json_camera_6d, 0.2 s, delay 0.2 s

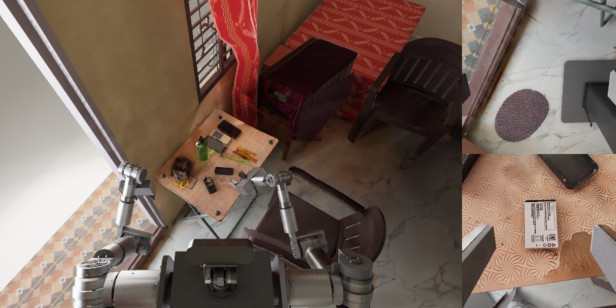R 45 142 1469, -45 10 89, 67 -63 40, 54. L -434 222 1401, 2 54 84, 100 -2 -1, 80. Camera 1389, 0 -54 -84
{"right": {"position": [0.045, 0.142, 1.469], "rotation": [-0.597, -0.772, -0.218, 0.665, -0.628, 0.403], "gripper": 0.054}, "left": {"position": [-0.434, 0.222, 1.401], "rotation": [-0.006, -0.840, 0.542, 1.000, -0.016, -0.013], "gripper": 0.080}}

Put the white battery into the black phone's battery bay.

{"right": {"position": [0.026, 0.143, 1.492], "rotation": [-0.620, -0.756, -0.212, 0.638, -0.643, 0.424], "gripper": 0.054}, "left": {"position": [-0.434, 0.222, 1.401], "rotation": [-0.006, -0.840, 0.542, 1.000, -0.016, -0.013], "gripper": 0.080}}
